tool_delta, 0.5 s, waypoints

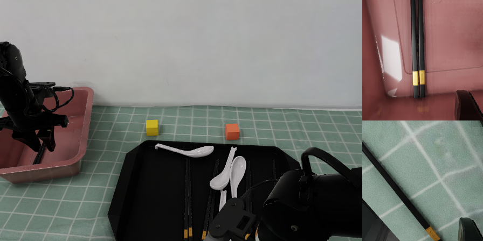R 126 480 154, 1 100 0, 62 0 79, 22. L -320 440 421, -1 100 5, 100 0 7, 26. Camera 529, -1 66 75, 100 1 0

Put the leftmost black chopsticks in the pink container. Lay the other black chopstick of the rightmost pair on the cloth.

R503537483500500541505 L445596473499499503507
